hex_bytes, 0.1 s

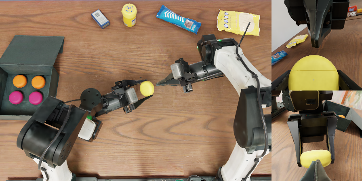R 79 729 276, -94 28 -20, -26 -20 95, 0. L 36 762 269, 93 1 37, 36 24 -90, 49. Camera 906, 1 94 33, 100 -1 0

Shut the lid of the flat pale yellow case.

8087F97E37E57F3802FFF800800800800800800950
